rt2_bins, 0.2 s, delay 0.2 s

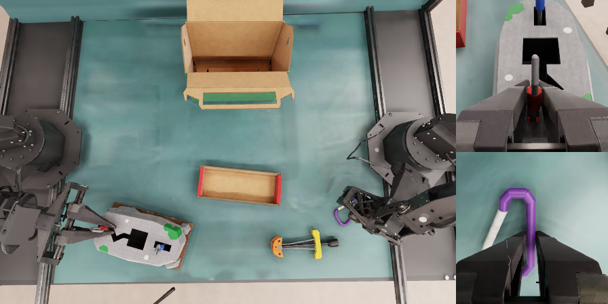R -163 -322 12, 0 0 -100, -62 -78 0, 5. L -188 250 106, -24 -90 -38, -97 26 0, 6. Camera -137 12 681, 19 -2 -98, 0 -100 2

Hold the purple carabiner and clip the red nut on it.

0 128 128 128 128 128 128 255 122 125 128 128 128 128 255
